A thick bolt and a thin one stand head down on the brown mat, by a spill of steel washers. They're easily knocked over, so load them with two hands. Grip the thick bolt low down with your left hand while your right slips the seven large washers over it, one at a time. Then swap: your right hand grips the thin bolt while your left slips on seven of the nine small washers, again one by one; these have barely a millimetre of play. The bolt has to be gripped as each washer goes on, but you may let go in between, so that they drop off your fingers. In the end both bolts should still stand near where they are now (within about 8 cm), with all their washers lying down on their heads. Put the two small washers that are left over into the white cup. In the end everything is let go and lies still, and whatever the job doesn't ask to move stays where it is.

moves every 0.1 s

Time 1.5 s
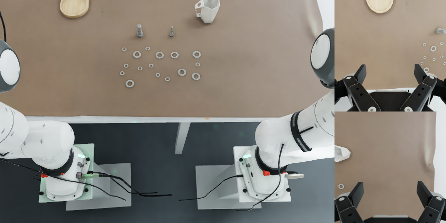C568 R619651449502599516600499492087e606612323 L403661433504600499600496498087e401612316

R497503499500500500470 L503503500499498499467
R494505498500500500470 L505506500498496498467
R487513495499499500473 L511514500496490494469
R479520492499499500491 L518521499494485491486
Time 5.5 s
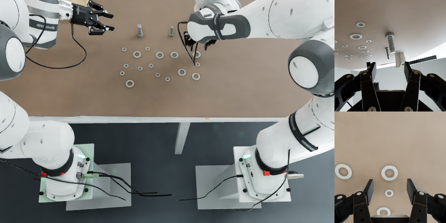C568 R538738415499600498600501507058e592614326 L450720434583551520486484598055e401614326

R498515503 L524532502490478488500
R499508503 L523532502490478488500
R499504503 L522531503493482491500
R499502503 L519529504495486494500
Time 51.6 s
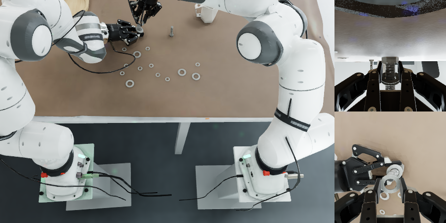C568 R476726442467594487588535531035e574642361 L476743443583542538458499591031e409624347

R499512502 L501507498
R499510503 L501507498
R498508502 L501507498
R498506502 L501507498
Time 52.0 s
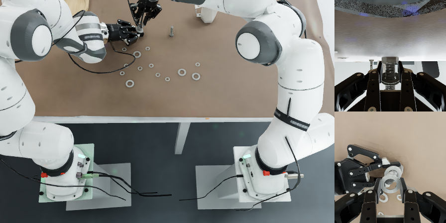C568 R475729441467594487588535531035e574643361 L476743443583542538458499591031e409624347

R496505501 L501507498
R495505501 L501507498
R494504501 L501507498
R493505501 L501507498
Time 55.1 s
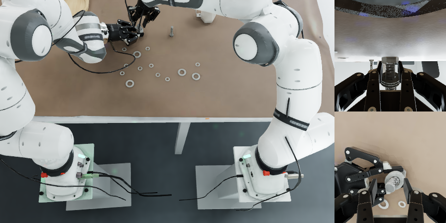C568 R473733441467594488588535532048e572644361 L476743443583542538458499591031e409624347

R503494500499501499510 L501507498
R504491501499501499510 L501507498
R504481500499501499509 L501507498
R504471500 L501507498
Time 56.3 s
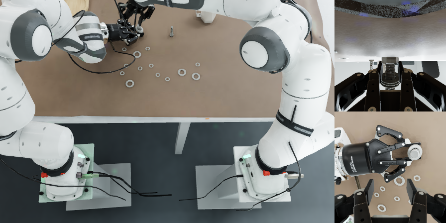C568 R468716427473596491592529528058e572634351 L476743443583542538458499591031e409624347

R505507452501508491500 L501507498
R506506452502508490500 L501507498
R505505454502508490500 L501507498
R505505455503508491500 L501507498
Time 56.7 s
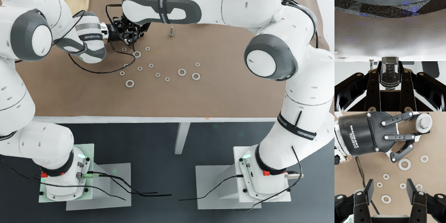C568 R467717412481598493595520523058e572628344 L476743443583542538458499591031e409624347

R504504455503508491500 L501507498
R504505456503508491500 L501507498
R504505456503508491500 L501507498
R504504456502508491500 L501507498
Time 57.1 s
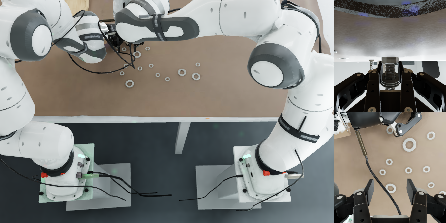C568 R465719397488599496598512517058e571625337 L476743443583542538458499591031e409624347

R504504458502507492500 L501507498
R505504458502507491500 L501507498
R506505457502508490500 L501507498
R508503470501506492500 L501507498
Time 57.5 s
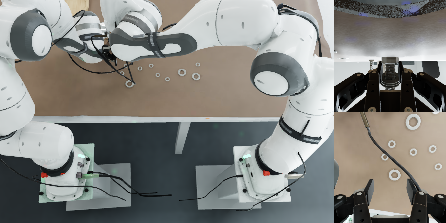C568 R463720384495600499599506512058e569623332 L476743443583542538458499591031e409624347

R508508478501505494500 L501507498
R509513485501505495500 L501507498
R511519491501504495500 L501507498
R509524495501503496500 L501507498
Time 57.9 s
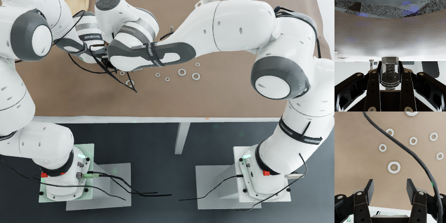C568 R463723378499600499599501510058e569623331 L476743443583542538458499591031e409624347

R506526498501503498500 L501507498
R504529501 L501507498
R502531503 L501507498
R501533504 L501507498
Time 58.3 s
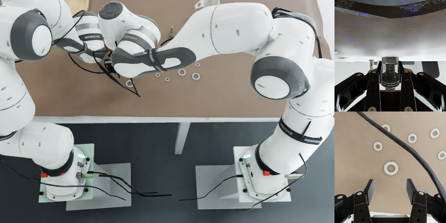C568 R465729377499600500600501509058e569623331 L476743443583542538458499591031e409624347

R499534504 L501507498
R498534503 L501507498
R498534503 L501507498
R498531503 L501507498
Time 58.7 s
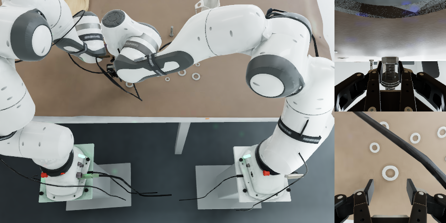C568 R466737377499600500600501509058e567625332 L476743443583542538458499591031e409624347

R498525504 L501507498
R498522504 L501507498
R498519504 L501507498
R498516503 L501507498
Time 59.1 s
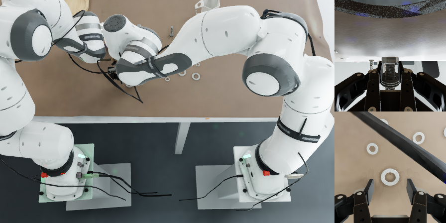C568 R466742377499600500600501509058e565626334 L476743443583542538458499591031e409624347

R498515503 L501507498
R498516503 L501507498
R499516503 L501507498
R499516503 L501507498
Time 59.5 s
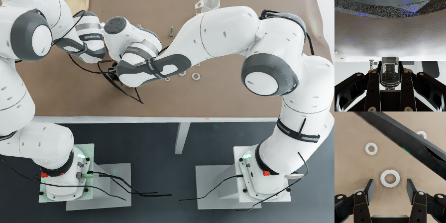C568 R466744377499600500600501509058e565626334 L476743443583542538458499591031e409624347

R499515503 L501507498
R499514503 L501507498
R499513504 L501507498
R499512504 L501507498
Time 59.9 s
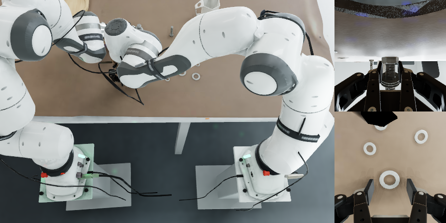C568 R466745377499600500600501509058e565627334 L476743443583542538458499591031e409624347

R498511504 L501507498
R498511504 L501507498
R498510504 L501507498
R498509503 L501507498
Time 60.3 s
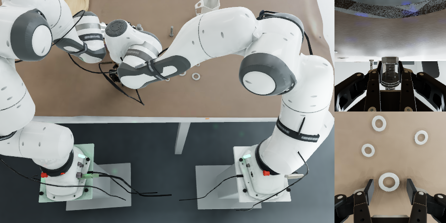C568 R466747377500600500600500508058e564627335 L476743443583542538458499591031e409624347

R498506502 L501507498
R498503502 L501507498
R498503502 L501507498
R498503502 L501507498
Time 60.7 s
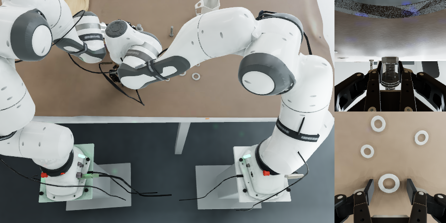C568 R466747377500600500600500507058e564628335 L476743443583542538458499591031e409624347

R498503502 L501507498
R498503501 L501507498
R499503501 L501507498
R499503500 L501507498
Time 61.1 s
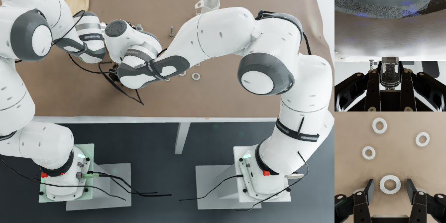C568 R465747378500600500600500507058e564628335 L476743443583542538458499591031e409624347

R500503499 L501507498
R500503499 L501507498
R501503499 L501507498
R501503499 L501507498
R501503499 L501507498
R501503499 L501507498
R501501499 L501507498
R501500499 L501507498
R501499499499499499460 L501507498
R501499499499499499460 L501507498
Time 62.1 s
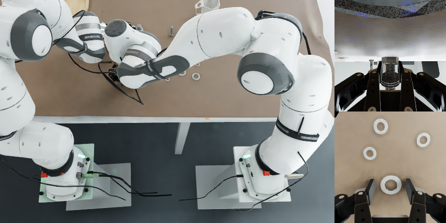C568 R465747378499600501600501507046e564628335 L476743443583542538458499591031e409624347

R501499499499499499460 L501507498
R502501497499499499463 L501507498
R502501497499499499466 L501507498
R502501497499499499466 L501507498
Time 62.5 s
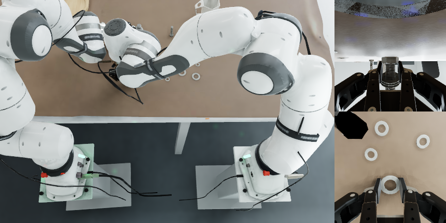C568 R465746379499600501600501507034e564628335 L476743443583542538458499591031e409624347

R502497497499499499466 L501507498
R502494497 L501507498
R502483497 L501507498
R502472497 L501507498
R504461505499499500490 L501507498
R507452512498498502490 L501507498
R512453522498496504490 L501507498
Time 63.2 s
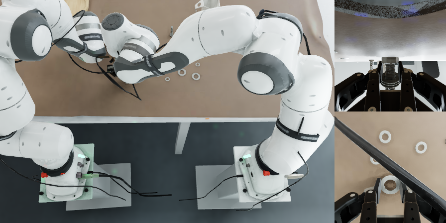C568 R464741382499600502600501507034e564628336 L476743443583542538458499591031e409624347

R517457530497494506490 L501507498
R519463529496493506490 L501507498
R519467530495493507490 L501507498
R517468529495492507490 L501507498
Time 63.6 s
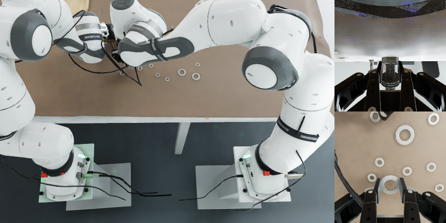C568 R468735396494600501599506511034e568627338 L476743443583542538458499591031e409624347

R514469528495492508490 L501507498
R512468529495492508490 L501507498
R511469530495492509490 L501507498
R509470529495492509490 L501507498
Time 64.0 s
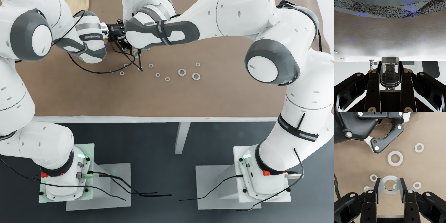C568 R472730408488599500598512516034e571627341 L476743443583542538458499591031e409624347

R509471530495492509490 L501507498
R507473531494492509490 L501507498
R505474530494491509490 L501507498
R504474532494491510490 L501507498
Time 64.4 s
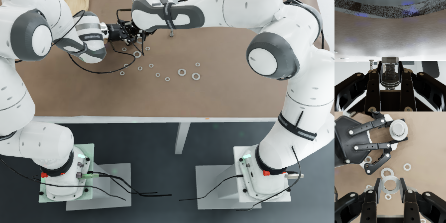C568 R476726421482598498596518520034e574628345 L476743443583542538458499591031e409624347

R502474533494491510490 L501507498
R501473531494491510490 L501507498
R501472532494491511490 L501507498
R500471533494491512490 L501507498
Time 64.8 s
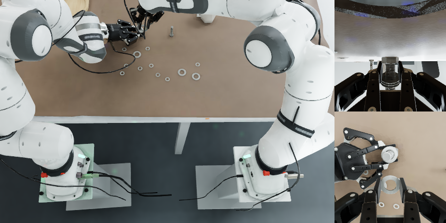C568 R480723432478597496594523524034e575632351 L476743443583542538458499591031e409624347

R498473525495491511490 L501507498
R495476521495492510490 L501507498
R492479518495492510490 L501507498
R486487508495492509490 L501507498
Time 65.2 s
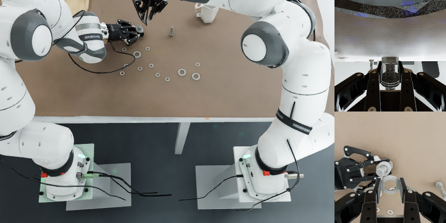C568 R482722444473596493592528527034e575637357 L476743443583542538458499591031e409624347

R483493500496493508490 L501507498
R483493493496494508490 L501507498
R483492489496495507490 L501507498
R484489490497495507490 L501507498
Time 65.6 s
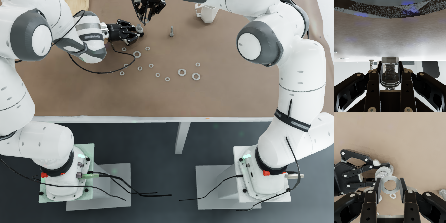C568 R480726445472596490591530528034e574641360 L476743443583542538458499591031e409624347

R485487491498496507490 L501507498
R485487491499496507490 L501507498
R485486492499496507490 L501507498
R485487491499496506490 L501507498
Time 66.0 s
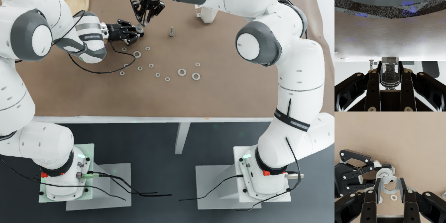C568 R479728444472595490591530528034e573642361 L476743443583542538458499591031e409624347

R486488491499496506490 L501507498
R486488491499496506490 L501507498
R488486492499496506490 L501507498
R489484493499496506490 L501507498
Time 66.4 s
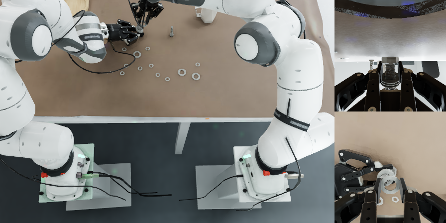C568 R478730444471595490591530529034e573643361 L476743443583542538458499591031e409624347

R490481493499496506490 L501507498
R491480493499496506490 L501507498
R491480494499496506490 L501507498
R491480493499496506490 L501507498
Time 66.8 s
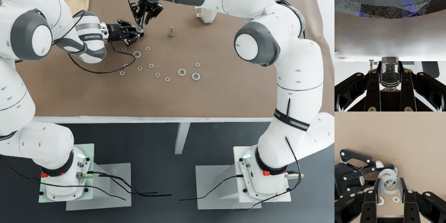C568 R477730444471595489591531529034e573643361 L476743443583542538458499591031e409624347

R493482494499497505490 L501507498
R497486495499498503490 L501507498
R501490496 L501507498
R504494496 L501507498
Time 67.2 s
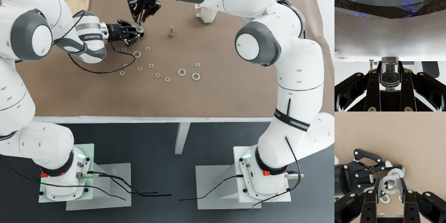C568 R474726443466593489588536531034e573643361 L476743443583542538458499591031e409624347

R505497495 L501507498
R504500495 L501507498
R503501496 L501507498
R503502496 L501507498
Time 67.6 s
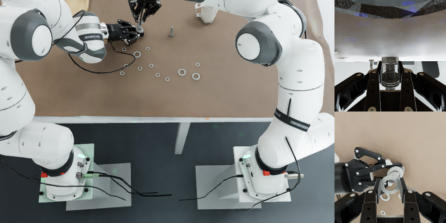C568 R475725443467593488588536531034e573642361 L476743443583542538458499591031e409624347

R502502497 L501507498
R502502498 L501507498
R502501499 L501507498
L501507498
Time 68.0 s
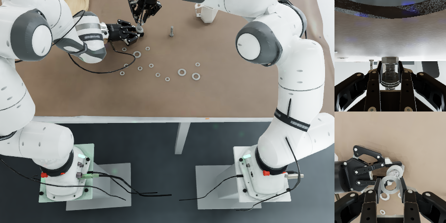C568 R475725442467594487588535531034e573642360 L476743443583542538458499591031e409624347

L501507498
L501507498
L501507498
L501507498
L501507498
R498504502 L501507498
R498507502 L501507498
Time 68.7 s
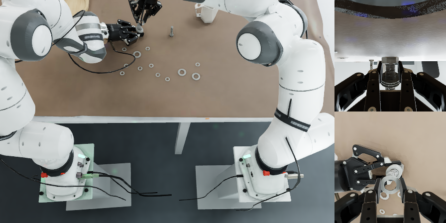C568 R476725442467594487588535531034e574642360 L476743443583542538458499591031e409624347

R498509503 L501507498
R497511503 L501507498
R497511504 L501507498
R496511505 L501507498
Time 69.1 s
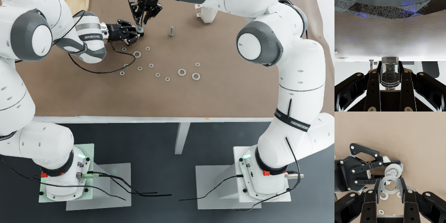C568 R476727441468594487588535531034e574642360 L476743443583542538458499591031e409624347

R496511505 L501507498
R495510505 L501507498
R493510505 L501507498
R492509505 L501507498
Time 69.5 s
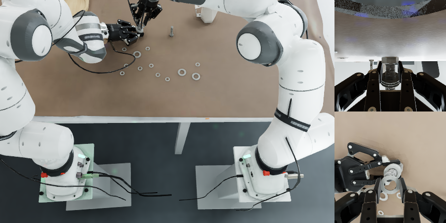C568 R476728441468594487589535531034e574642360 L476743443583542538458499591031e409624347

R490509505 L501507498
R489509505 L501507498
R488509505 L501507498
R487510505 L501507498
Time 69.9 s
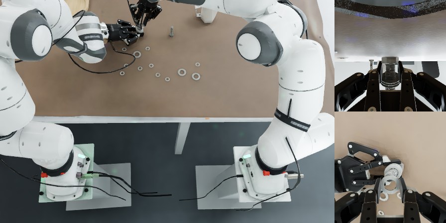C568 R476729440468594487588535531034e574642360 L476743443583542538458499591031e409624347

R488512505 L501507498
R489513506 L501507498
R492513507 L501507498
R494514508 L501507498
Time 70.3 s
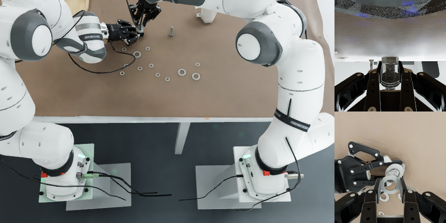C568 R475729440468594487588535531034e573642360 L476743443583542538458499591031e409624347

R494514508 L501507498
R494514507 L501507498
R494514507 L501507498
R494514507 L501507498
R494514507 L501507498
R494514507 L501507498
R494513506 L501507498
R494513505 L501507498
